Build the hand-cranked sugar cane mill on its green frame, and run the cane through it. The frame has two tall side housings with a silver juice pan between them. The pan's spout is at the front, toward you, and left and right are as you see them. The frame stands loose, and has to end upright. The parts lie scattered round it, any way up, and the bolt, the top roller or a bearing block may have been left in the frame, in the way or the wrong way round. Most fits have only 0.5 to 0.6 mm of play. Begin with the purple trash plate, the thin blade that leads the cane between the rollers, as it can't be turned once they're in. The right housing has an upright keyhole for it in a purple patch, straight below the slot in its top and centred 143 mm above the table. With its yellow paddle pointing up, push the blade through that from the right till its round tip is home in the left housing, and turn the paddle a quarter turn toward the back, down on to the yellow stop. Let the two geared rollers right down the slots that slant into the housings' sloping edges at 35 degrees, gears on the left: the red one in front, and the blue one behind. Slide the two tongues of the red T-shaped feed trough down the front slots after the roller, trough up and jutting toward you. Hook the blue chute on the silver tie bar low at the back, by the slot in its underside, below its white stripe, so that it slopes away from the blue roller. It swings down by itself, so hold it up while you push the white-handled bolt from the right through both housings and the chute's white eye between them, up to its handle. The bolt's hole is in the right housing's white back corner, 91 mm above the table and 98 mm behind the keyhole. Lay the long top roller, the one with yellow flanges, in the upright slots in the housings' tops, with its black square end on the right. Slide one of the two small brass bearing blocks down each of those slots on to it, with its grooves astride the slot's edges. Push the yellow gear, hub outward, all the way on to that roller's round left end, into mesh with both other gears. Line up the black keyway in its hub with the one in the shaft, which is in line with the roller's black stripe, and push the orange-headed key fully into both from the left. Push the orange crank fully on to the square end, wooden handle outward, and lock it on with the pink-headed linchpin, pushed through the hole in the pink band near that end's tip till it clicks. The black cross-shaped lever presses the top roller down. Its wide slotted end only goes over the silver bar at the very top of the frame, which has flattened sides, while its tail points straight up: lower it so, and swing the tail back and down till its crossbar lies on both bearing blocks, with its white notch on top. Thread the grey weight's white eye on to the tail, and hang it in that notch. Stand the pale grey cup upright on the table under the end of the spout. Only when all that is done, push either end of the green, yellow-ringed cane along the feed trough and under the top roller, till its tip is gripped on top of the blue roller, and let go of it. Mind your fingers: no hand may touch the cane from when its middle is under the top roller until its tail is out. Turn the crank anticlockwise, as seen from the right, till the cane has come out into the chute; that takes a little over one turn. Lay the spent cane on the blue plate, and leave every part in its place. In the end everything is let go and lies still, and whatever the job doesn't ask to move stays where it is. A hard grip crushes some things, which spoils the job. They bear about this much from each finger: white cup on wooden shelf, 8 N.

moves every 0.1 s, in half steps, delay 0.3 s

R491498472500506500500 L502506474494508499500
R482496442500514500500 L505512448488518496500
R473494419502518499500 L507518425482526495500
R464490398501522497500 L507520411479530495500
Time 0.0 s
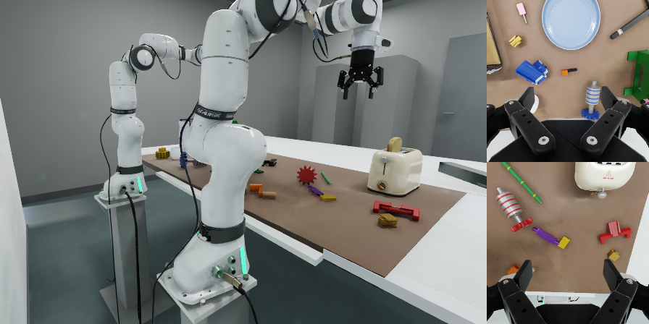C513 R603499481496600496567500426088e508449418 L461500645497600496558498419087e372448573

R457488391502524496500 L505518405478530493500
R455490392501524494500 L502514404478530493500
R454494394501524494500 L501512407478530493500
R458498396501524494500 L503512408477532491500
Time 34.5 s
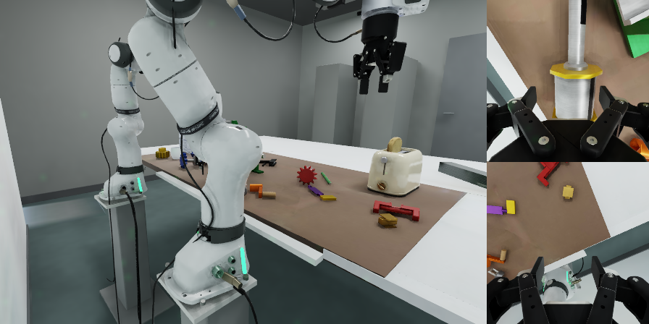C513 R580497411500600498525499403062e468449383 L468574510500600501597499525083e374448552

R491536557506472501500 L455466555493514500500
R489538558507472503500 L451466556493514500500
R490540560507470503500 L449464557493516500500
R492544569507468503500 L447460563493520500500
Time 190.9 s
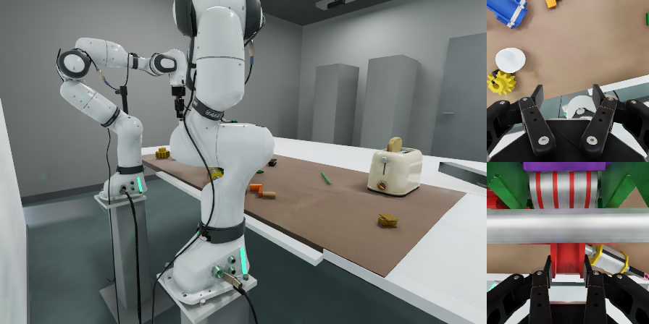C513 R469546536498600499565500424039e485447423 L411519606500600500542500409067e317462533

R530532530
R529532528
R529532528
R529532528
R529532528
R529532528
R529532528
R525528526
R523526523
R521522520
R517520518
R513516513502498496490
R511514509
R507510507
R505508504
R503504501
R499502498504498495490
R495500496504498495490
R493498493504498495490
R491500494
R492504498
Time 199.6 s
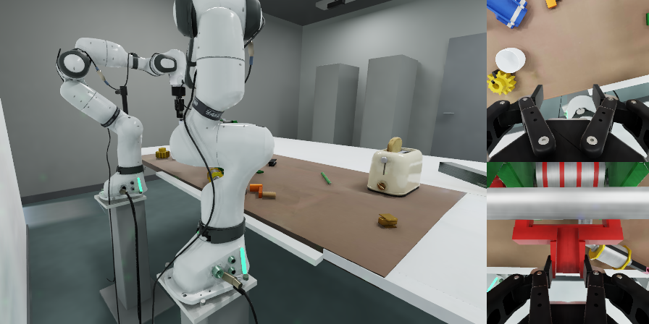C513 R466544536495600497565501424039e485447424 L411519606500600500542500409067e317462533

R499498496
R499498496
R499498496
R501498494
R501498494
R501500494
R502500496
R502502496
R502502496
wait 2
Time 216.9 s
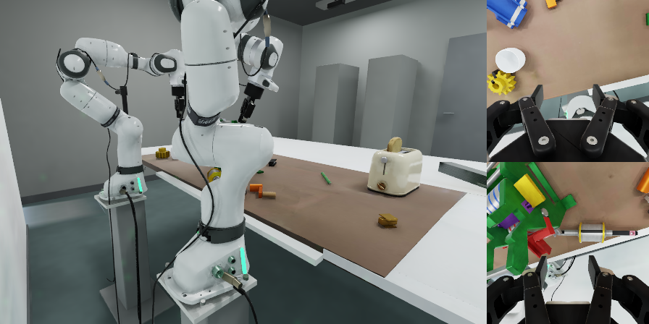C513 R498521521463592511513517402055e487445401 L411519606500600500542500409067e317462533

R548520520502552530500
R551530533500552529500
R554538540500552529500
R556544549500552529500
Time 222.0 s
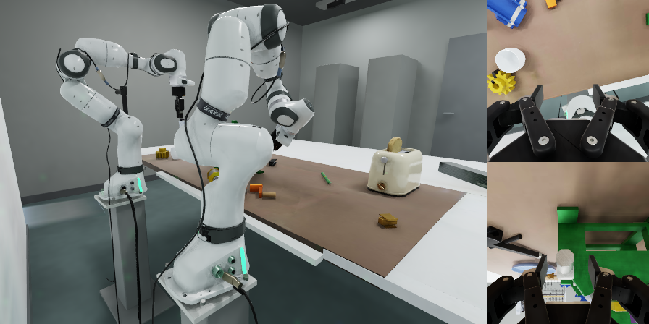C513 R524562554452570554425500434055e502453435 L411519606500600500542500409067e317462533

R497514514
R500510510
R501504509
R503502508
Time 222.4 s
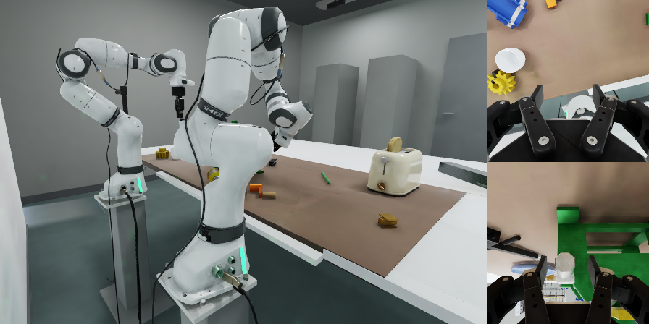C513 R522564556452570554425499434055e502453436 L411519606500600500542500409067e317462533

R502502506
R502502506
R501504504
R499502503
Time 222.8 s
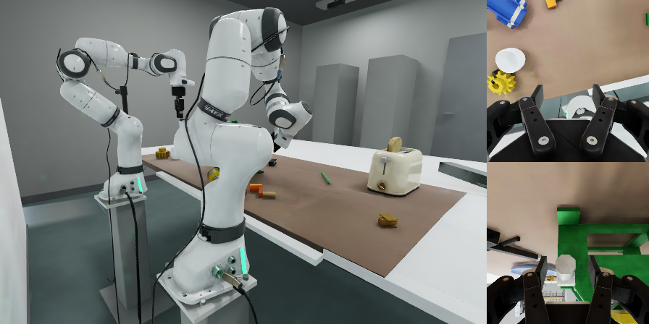C513 R522565556452570554425500434055e502454437 L411519606500600500542500409067e317462533

hold
hold
R504500499
R503500498
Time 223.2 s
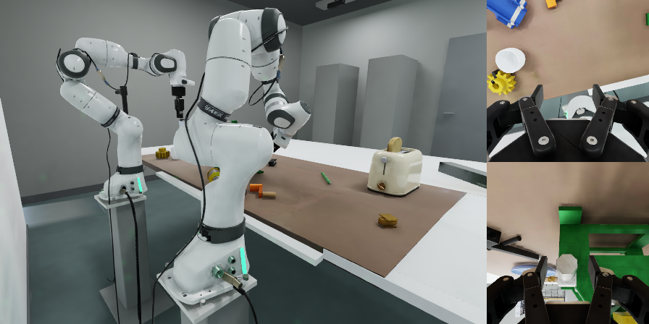C513 R522565557454570554425501434055e502454437 L411519606500600500542500409067e317462533

hold
hold
hold
R497500499501500502460
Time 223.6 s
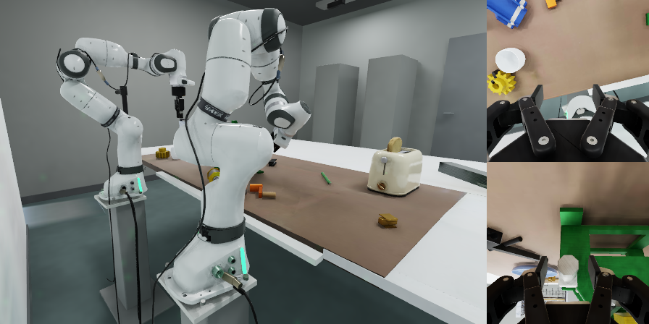C513 R523565557454571554424501435055e502454437 L411519606500600500542500409067e317462533

R500500500501500502460
R499500498500500500460
R499500498500498500462
R499500498500498500477
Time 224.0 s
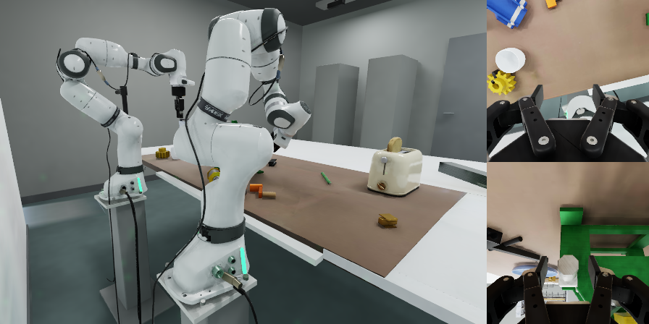C513 R522565557454571554424501435054e502454437 L411519606500600500542500409067e317462533

R499500498500498500477
R499500498500498500477
hold
hold
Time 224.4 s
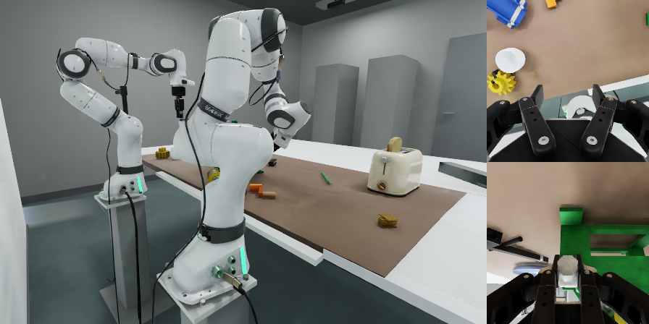C513 R522565557454570554424501435023e502454437 L411519606500600500542500409067e317462533

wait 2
R508500490
R515500483
R521500474
R526500467
R532500461
R537500458
R540500453
R546500447
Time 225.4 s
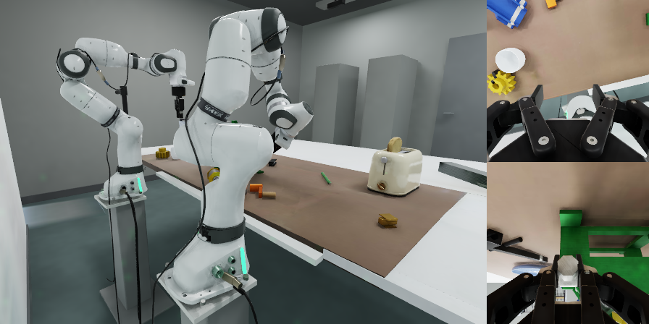C513 R524565555453569554425500434023e503454437 L411519606500600500542500409067e317462533

R546498444498504494490
R546496444498504494490
R550496439498504494490
R554496434497504495490
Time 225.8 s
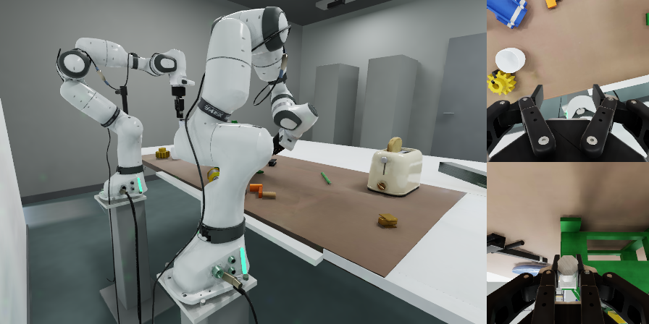C513 R527565552451569554426500433023e504454436 L411519606500600500542500409067e317462533

R555496431497506495490
R556496430497506495490
R551498436497506492490
R555500431497506492490
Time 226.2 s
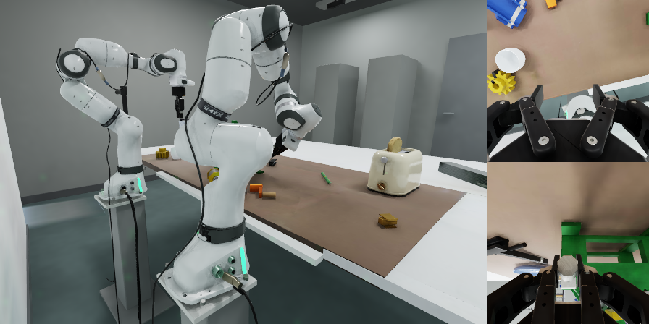C513 R530565549451568554426500433023e504453435 L411519606500600500542500409067e317462533

R556500433497506492490
R559500428497506492490
R559500428497506492490
R563500425496506491490
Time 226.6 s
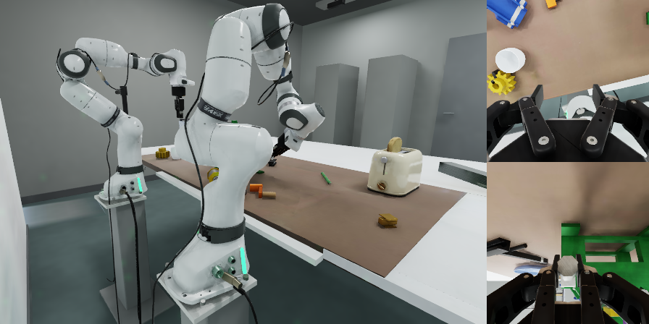C513 R531565547450568554426499433023e505453434 L411519606500600500542500409067e317462533

R566502423496506491490
R569502424498506489490
R572502421498506489490
R572502424497506488490
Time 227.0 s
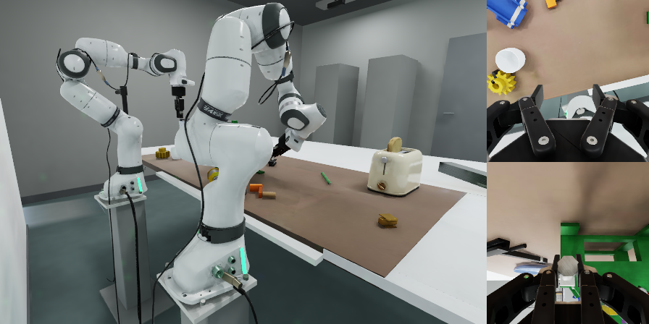C513 R531565546449567554426499432023e505453434 L411519606500600500542500409067e317462533

R569502428497506488490
R567502432497506488490
R566502433497506488490
R566502433497506488490
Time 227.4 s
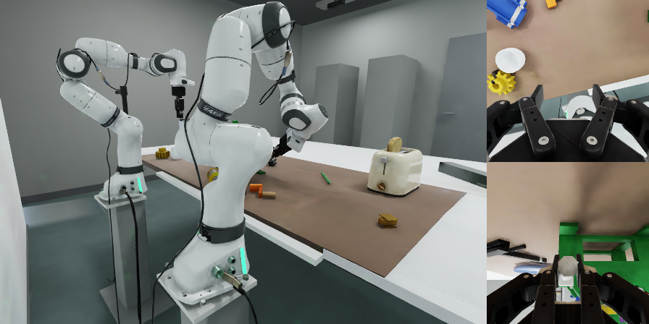C513 R532565545449567554427498432023e505453433 L411519606500600500542500409067e317462533

R566502433497506488490
R566502433497506488490
R566502433497506488490
R566502433497506488490
R555502443497508488490
R543502453495510489490
R533502460494512487490
R528502466494514487490
R521502471492514488490
R522502473493514490490
R517502476493514493490
R512502482493514493490
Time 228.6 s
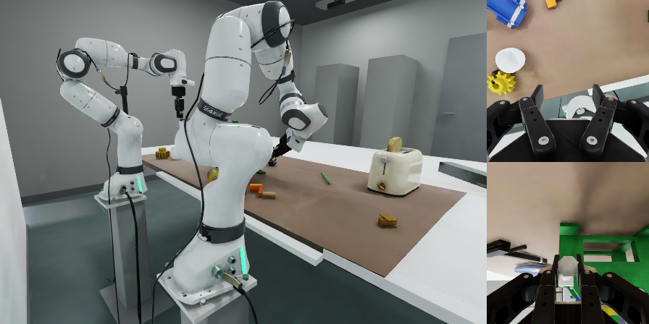C513 R532565544450567554426499433023e505452433 L411519606500600500542500409067e317462533

R505500489494514495490
R499498496494514495490
R493496500495514496490
R493494500495512496490
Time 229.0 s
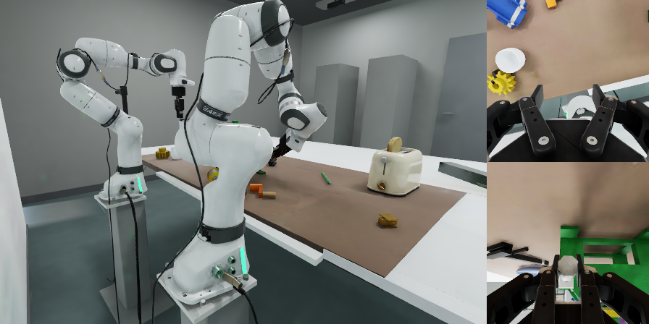C513 R533565543452569555425500434023e504452432 L411519606500600500542500409067e317462533

R496494501496512498490
R496494501496512498490
R496494501496510498490
R496494501496510498490
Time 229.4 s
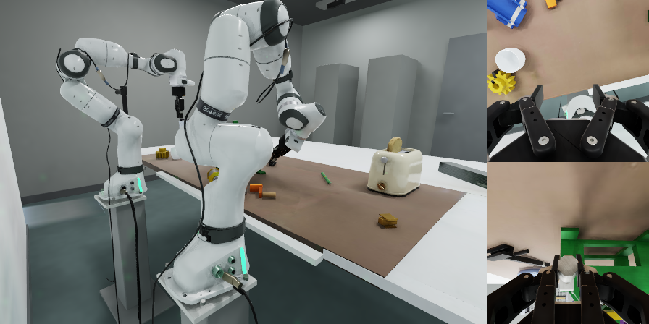C513 R533566543453570555424500435023e504452431 L411519606500600500542500409067e317462533

R496492501496510498490
R496492501496510498490
R497492502497508499490
R498492501499506498490
R502494499
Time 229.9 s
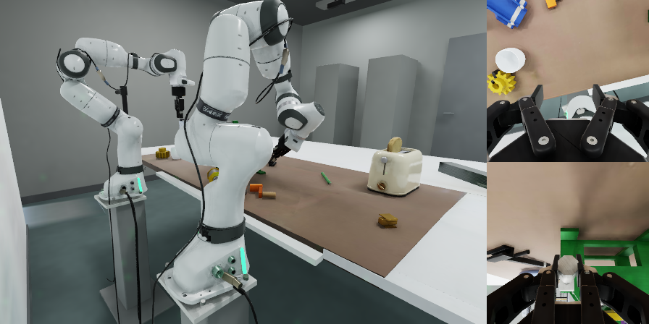C513 R532566543455570555423500436023e503451431 L411519606500600500542500409067e317462533

R505494497
R505496497
R505496497
R505496497
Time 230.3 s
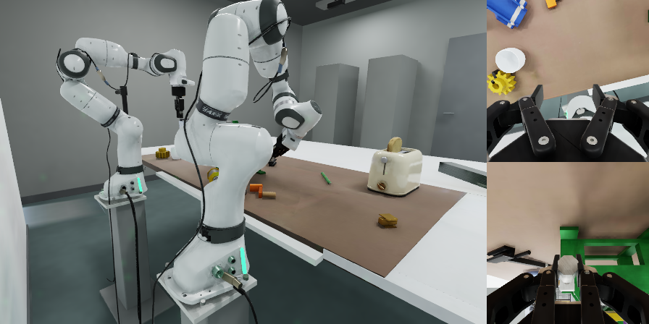C513 R531565544457571555421500438023e502451430 L411519606500600500542500409067e317462533

R505496497
R505496497
R504498499
R504498499
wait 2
R504500502500496500490
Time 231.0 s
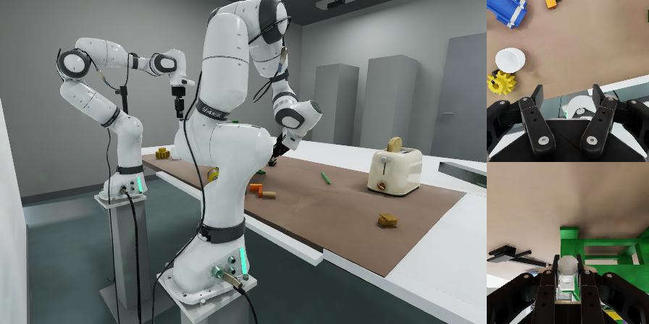C513 R532565543457572555421500439023e502451430 L411519606500600500542500409067e317462533

R504500502500492500490
R507500500500492500490
R509502496499492498490
R510504493499492498490
R510504490498492497490
R512506489498494497490
R513506487498494497490
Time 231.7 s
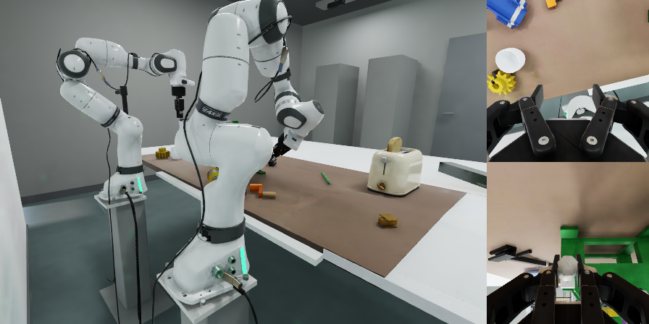C513 R533564542456571556421499439023e502451429 L411519606500600500542500409067e317462533

R514506485498494497490
R516506481497494495490
R515508480497494495490
R516508477497494495490
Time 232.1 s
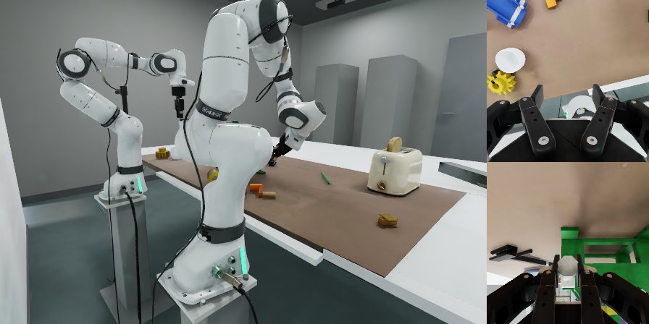C513 R534564542455570556421499438023e503451429 L411519606500600500542500409067e317462533

R517508476497494495490
R520508472497494495490
R522510468497496495490
R524510464495496493490
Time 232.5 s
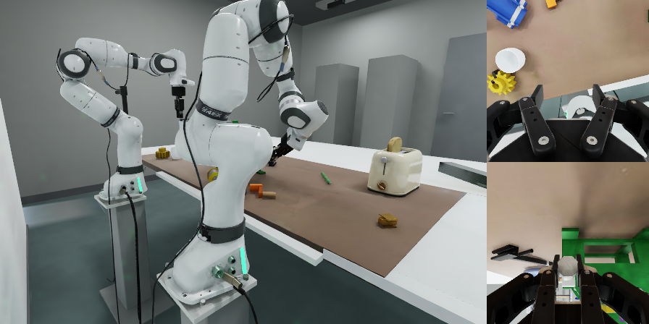C513 R535564540455569556422499438023e503451429 L411519606500600500542500409067e317462533

R500500500500500500490
hold
hold
hold
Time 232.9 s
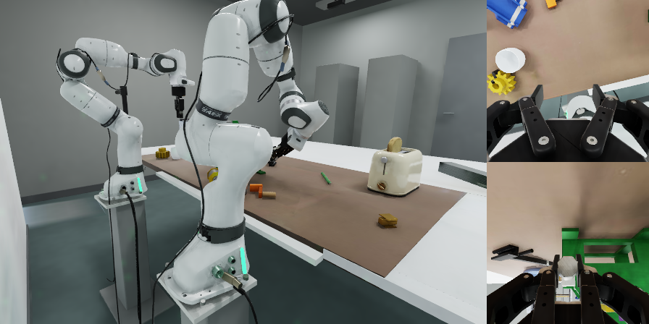C513 R535564540455569556422499438023e503451429 L411519606500600500542500409067e317462533

R497504499501500502490
R496508501504502502490
R493512500505502504490
R493514500507502503490
R497512495
R502512492
R504510488
R507510485
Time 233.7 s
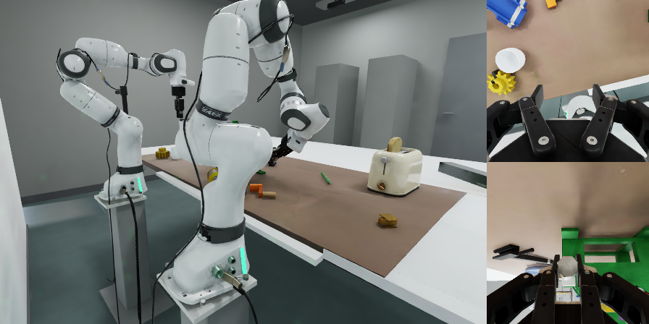C513 R535564540454567559420499439023e503451429 L411519606500600500542500409067e317462533

R508510483
R509508482
R510508479
R510506479
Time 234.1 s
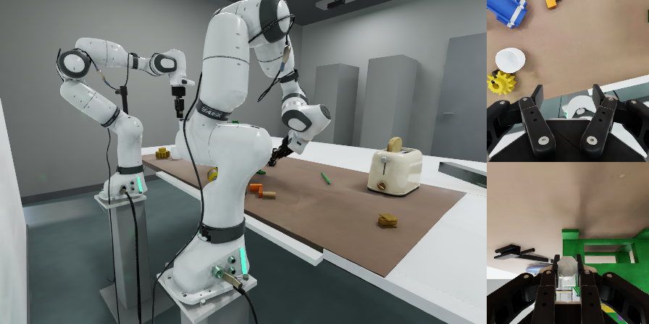C513 R536565539454566560420499440023e504451428 L411519606500600500542500409067e317462533

R509506477
R509506477
R509504477
R507504475
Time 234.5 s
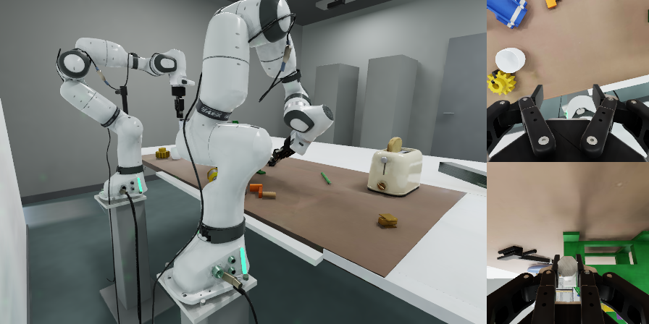C513 R538565537455566560420499440023e504450428 L411519606500600500542500409067e317462533

R507502475
R509502474
R505502479
R503502483496496498490
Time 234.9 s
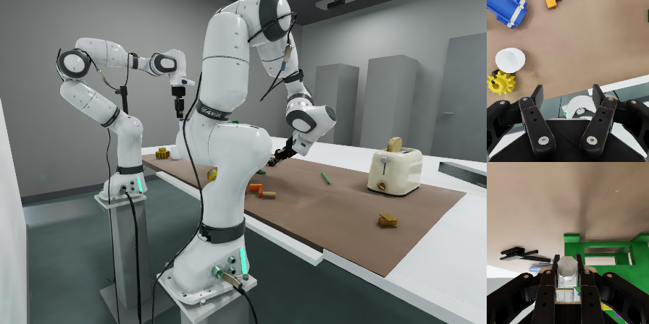C513 R540565535455565561420500441023e504450427 L411519606500600500542500409067e317462533

R499504488496496498490
R498504489496496498490
R498504489496496498490
R498504489496496498490
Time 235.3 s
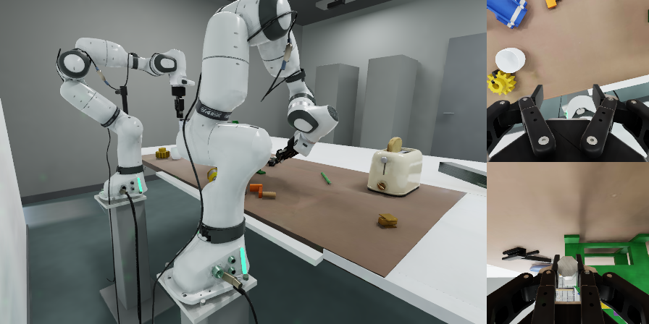C513 R541565533455565561419500441023e504450426 L411519606500600500542500409067e317462533

R496504491496496498490
R495506493
R492506496
R491506497
R489506498
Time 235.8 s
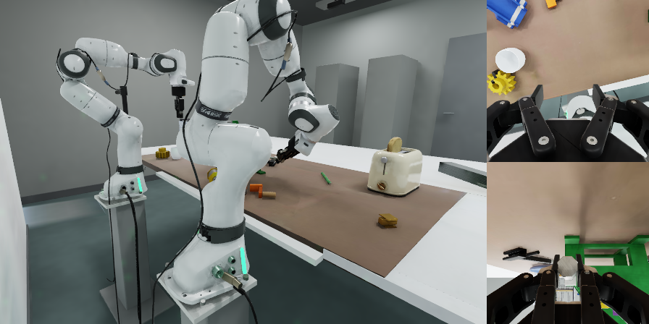C513 R542565532455566561420500440023e504450426 L411519606500600500542500409067e317462533

R490506500
R490506500
R490506500
R490506500
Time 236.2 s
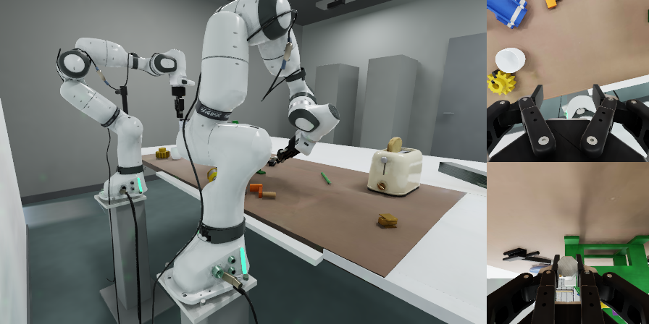C513 R542564532455566560420500440023e504450426 L411519606500600500542500409067e317462533

R491506501
R491504501
R494504502
R494502502
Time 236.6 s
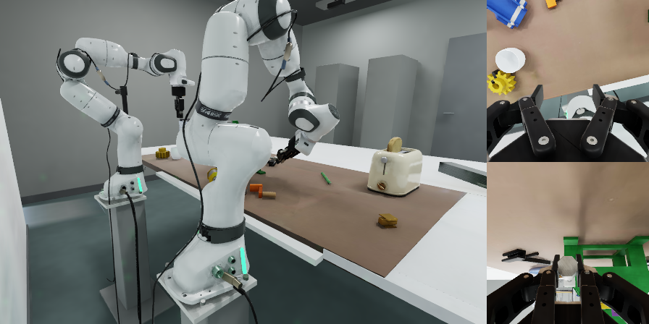C513 R542565532455566560420500440023e504450426 L411519606500600500542500409067e317462533

R497502502
hold
hold
hold
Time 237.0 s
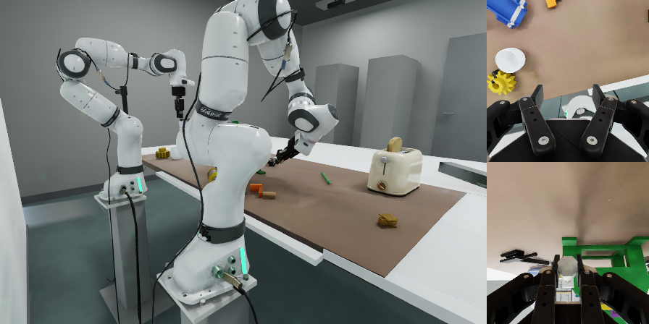C513 R541565532455567559420499440023e504450426 L411519606500600500542500409067e317462533

hold
R504500502 L498512528505492494520
R507500500 L492522556510484490520
R510500500 L490532574514478488518
R510500500 L490544587517472486505
R510500500 L493552589519468485500
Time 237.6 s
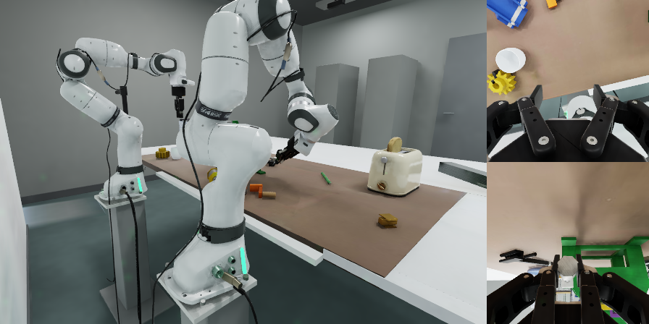C513 R541565532454567559420499439023e504450426 L411519606500600500542500409069e317462533

R510500500 L499548576517470486500
R510500500 L503548575519468485500
R510500500 L506550579520466484500
R510500500 L505542564517472486500
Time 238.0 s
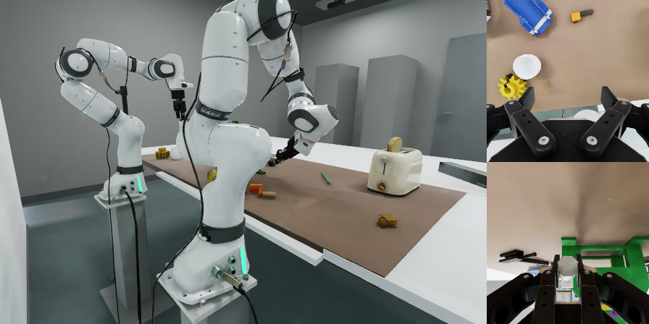C513 R540565532454567559420499439023e504450426 L409524619506600508554504416087e320462530

R510500500 L509546566519470485500
R508500502 L513548571520466484500
R508500502 L512540557517472486500
R508500502 L515546557519470485500
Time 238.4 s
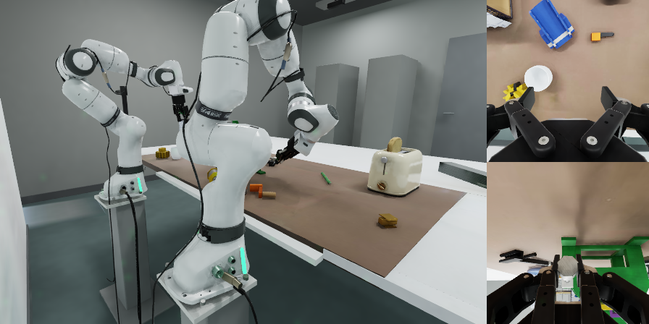C513 R540565532454567559420499439023e504450426 L410529630511598517566506425087e323460529

R508498502 L521548563521466485500
R507498503 L529552570525460483500
R504498502 L533558569526458482500
R504498502 L538562566526456482500
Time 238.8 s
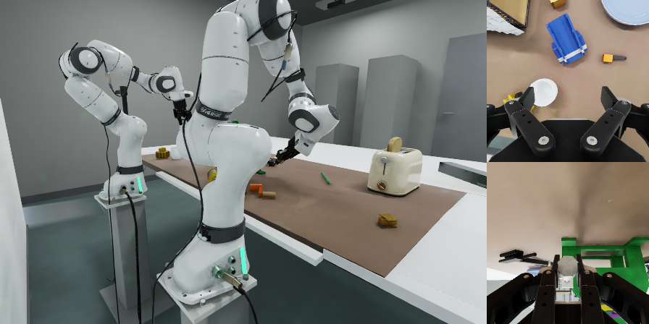C513 R541565531454567559421499439023e504450426 L412534639515595526577506436087e328458529

R504498502 L543562563525456480500
R504498502 L549558554524460481500
R504498502 L551552543520464484500
R504498502 L544542533517472486500
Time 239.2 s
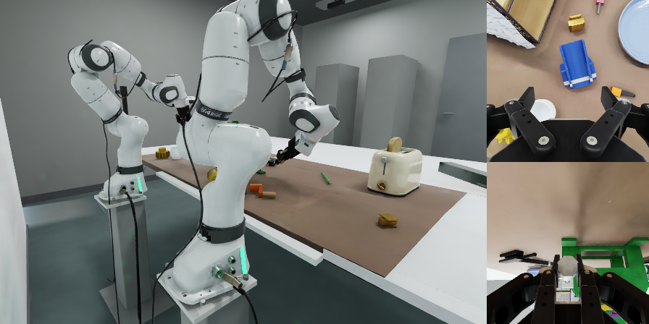C513 R541565531454566559421499439023e505450426 L416542650516590541589505454087e338454532

R504498502 L533536526512480489500
R504498502 L524528525509488492500
R504498502 L516522523507492493500
R504498502 L516516520506496491500
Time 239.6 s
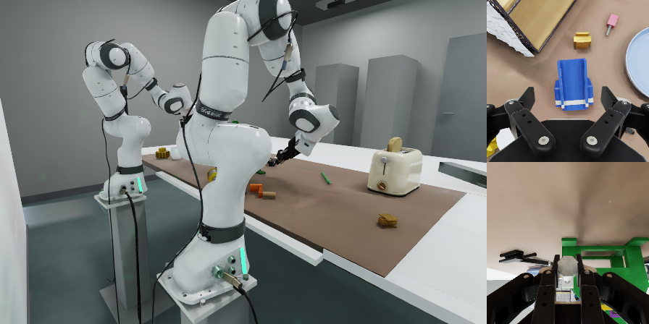C513 R541565531454566559421499439023e505450426 L422549656514585551595503469087e352450537

R504498502 L515514519504496492500
R504498502 L515512514505498494500
R504498502 L516512513504498495500
R504498502 L516512513504498495500
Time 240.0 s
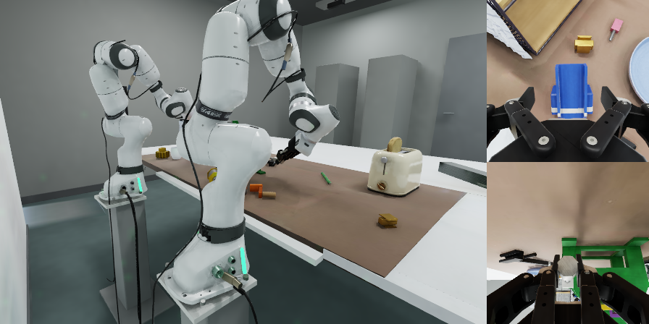C513 R541565531454566559421499439023e505450426 L424554659513583554597502475087e359448541

R504498502 L515510511504498495500
L513506508504498495500
L513502505503500493500
L511498502503500493500
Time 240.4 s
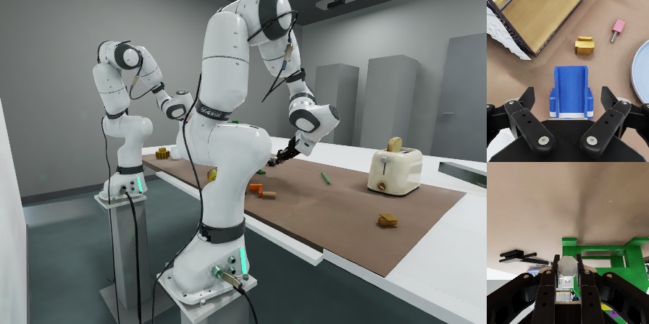C513 R541565531454566559421499439023e505450426 L425556661512583555597502475087e363448543

L510496500504500495500
L510494500504500495500
L510494500504500495500
L507496500
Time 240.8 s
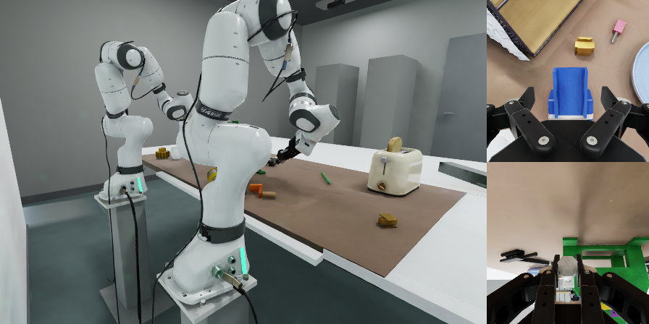C513 R542565532454566559421500439023e505450426 L426557661512583555597502476087e364448545

hold
hold
hold
hold
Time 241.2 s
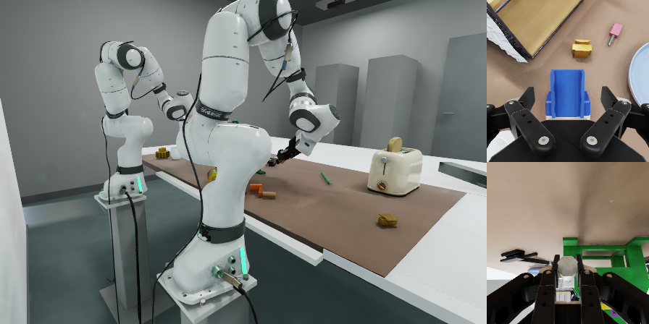C513 R542565532454566559421500439023e505450426 L427557662514582556597500476087e364448545

L498502497
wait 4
Le478496518
Le454492536
hold
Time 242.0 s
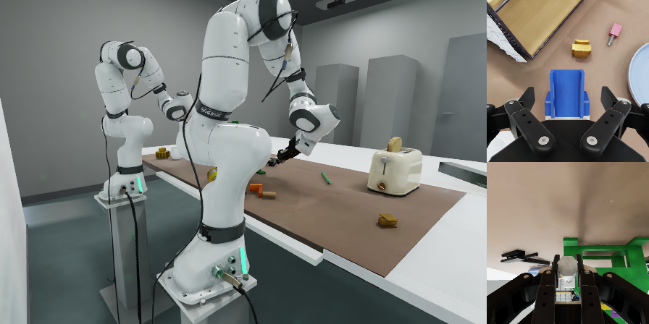C513 R542565532454567559421499439023e505450426 L427557661514582556597500476087e364448545

L506500501
L505502504
L503502505
L502500506
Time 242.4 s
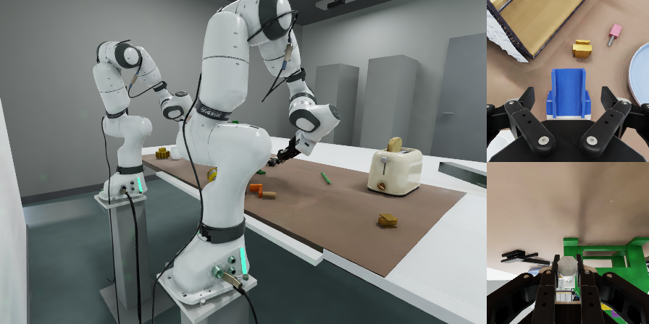C513 R542565532454567559421499439023e505450426 L426557661515581557597499476087e360447547

L498498504
hold
hold
hold
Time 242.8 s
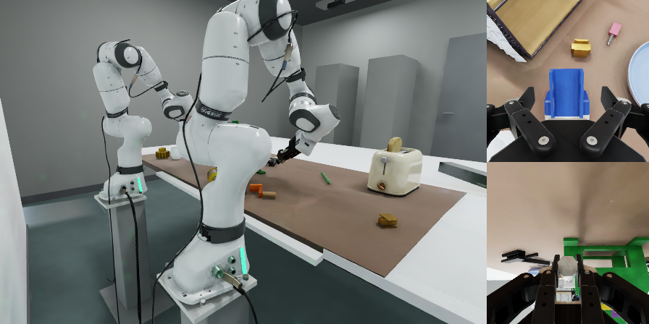C513 R542565532454567559420499439023e505450426 L427557661514582556597500475087e359447550

hold
hold
L502520511
L505536521
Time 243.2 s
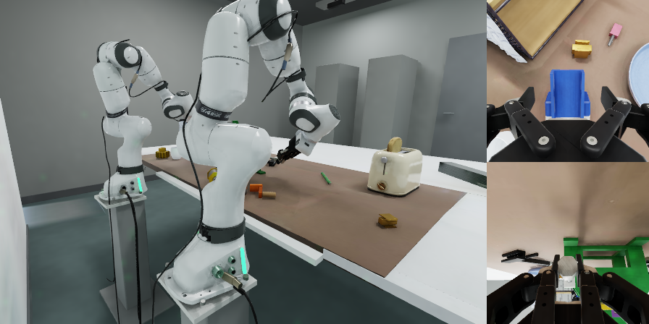C513 R542565532455567559420499439023e505450426 L427557662514582556597500476087e359446550

L504538524
L510542529
L513538530
L515534529
L514526524
